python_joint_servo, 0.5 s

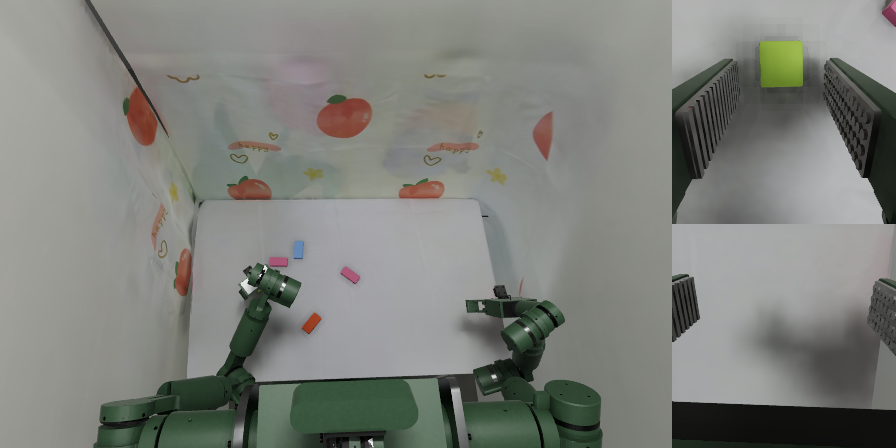R joints 122 -86 72 134 17 -145 -150, 321 -417 129, 31 3 -95, 4 -100 -2, 85. L joints -100 -117 132 -106 35 125 -62, 415 260 55, 22 17 -96, 62 -79 0, 46. Camera 41 21 1271, 43 -1 -90, -3 -100 0
right.servo_j([2.134, -1.508, 1.251, 2.343, 0.291, -2.530, -2.625])
right.gripper.move(0.085)
left.servo_j([-1.748, -2.037, 2.306, -1.855, 0.615, 2.182, -1.091])
left.gripper.move(0.046)

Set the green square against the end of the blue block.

left.servo_j([-1.734, -1.994, 2.283, -1.823, 0.562, 2.118, -1.131])
left.gripper.move(0.048)
